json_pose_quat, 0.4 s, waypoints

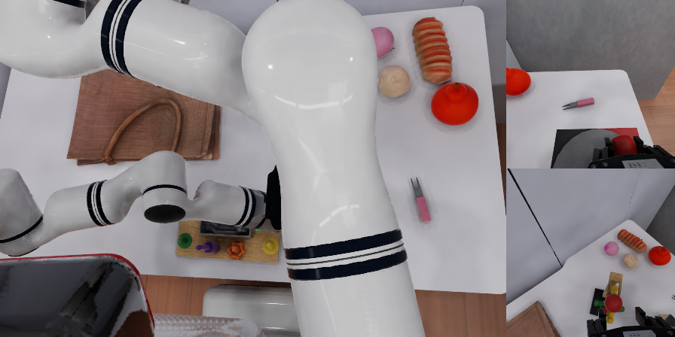R 439 -70 328, 37 -26 -89, -57 -82 0, 46. L 217 -194 126, -2 -67 -74, -100 1 2, 33. Camera 134 -204 831, 25 23 -94, 5 -97 -22
{"right": {"position": [0.439, -0.070, 0.328], "rotation": [0.068, 0.928, -0.292, 0.222], "gripper": 0.046}, "left": {"position": [0.217, -0.194, 0.126], "rotation": [0.262, 0.660, -0.660, 0.245], "gripper": 0.033}}

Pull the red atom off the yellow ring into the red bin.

{"right": {"rotation": [0.068, 0.928, -0.292, 0.221], "gripper": 0.047}, "left": {"position": [0.216, -0.196, 0.110], "rotation": [0.259, 0.658, -0.662, 0.248], "gripper": 0.000}}
